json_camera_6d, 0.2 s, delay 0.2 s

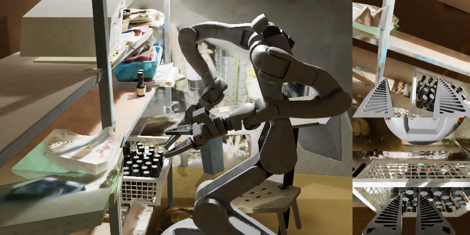R -43 130 1993, -64 69 33, -11 34 -93, 36. L -35 102 1614, -91 32 27, 2 -62 79, 119. Camera 652, 0 -94 -34
{"right": {"position": [-0.043, 0.130, 1.993], "rotation": [0.759, 0.636, 0.140, -0.115, 0.342, -0.933], "gripper": 0.036}, "left": {"position": [-0.035, 0.102, 1.614], "rotation": [-0.420, -0.719, -0.554, 0.017, -0.617, 0.787], "gripper": 0.119}}

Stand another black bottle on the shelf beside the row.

{"right": {"position": [-0.067, 0.152, 2.007], "rotation": [0.764, 0.631, 0.137, -0.116, 0.343, -0.932], "gripper": 0.031}, "left": {"position": [-0.035, 0.102, 1.614], "rotation": [-0.420, -0.719, -0.554, 0.017, -0.617, 0.787], "gripper": 0.119}}
